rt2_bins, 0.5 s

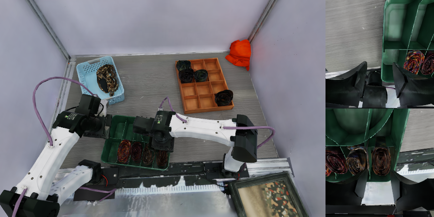R 88 0 115, 11 -2 -99, -16 -99 0, 51. L 163 261 129, 31 -5 -95, -15 -99 1, 54. Camera -104 8 873, 46 -3 -89, -5 -100 1

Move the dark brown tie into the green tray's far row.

0 128 128 129 128 128 129 104 129 128 128 127 128 128 94
